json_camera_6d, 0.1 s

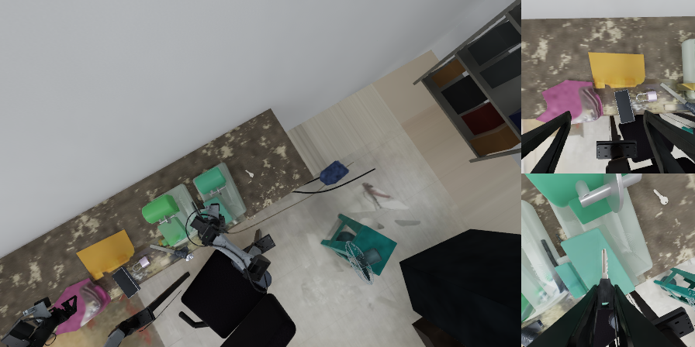R -232 229 1235, -1 -24 97, 100 -9 -2, 23. L -886 590 1031, -22 -27 94, 87 -49 6, 98. Camera 1419, 0 -14 -99
{"right": {"position": [-0.232, 0.229, 1.235], "rotation": [-0.093, -0.966, -0.242, 0.996, -0.092, -0.017], "gripper": 0.023}, "left": {"position": [-0.886, 0.590, 1.031], "rotation": [-0.440, -0.829, -0.345, 0.870, -0.488, 0.065], "gripper": 0.098}}

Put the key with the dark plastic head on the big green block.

{"right": {"position": [-0.258, 0.236, 1.217], "rotation": [-0.066, -0.957, -0.283, 0.998, -0.069, -0.001], "gripper": 0.000}, "left": {"position": [-0.886, 0.590, 1.031], "rotation": [-0.439, -0.829, -0.346, 0.870, -0.488, 0.065], "gripper": 0.098}}
